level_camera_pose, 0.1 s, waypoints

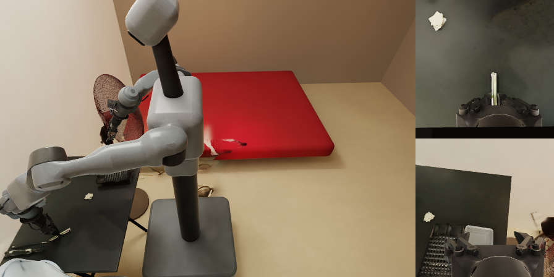R -544 946 979, -54 83 -14, -22 2 98, 89. L -668 1084 519, 13 99 5, 60 -4 -80, 15. Camera 1113, 0 69 72, 100 0 0
R364737495446583486478502598089 L333771380513599505560496420015

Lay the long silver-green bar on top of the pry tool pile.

L332770380513599505560496420020
